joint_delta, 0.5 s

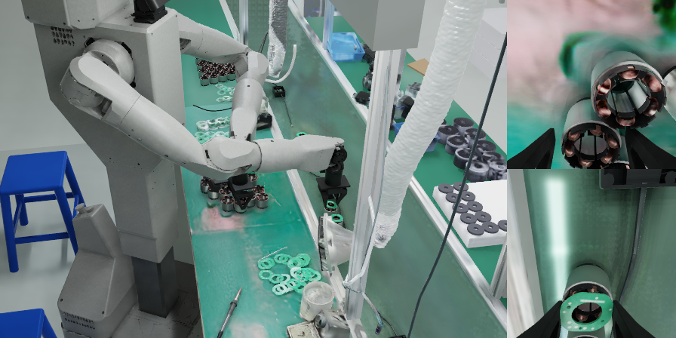R joints -56 7 77 42 31 -18 75, 623 191 35, 0 -1 -100, 86 50 -1, 41. L joints 44 48 -89 -118 -39 24 75, 326 87 37, 0 -1 -100, -63 78 -1, 56. Camera 937 -1452 1307, -28 78 -56, 94 34 0

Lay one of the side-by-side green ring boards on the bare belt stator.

R500500500500500500500515 L500500500500500499502461
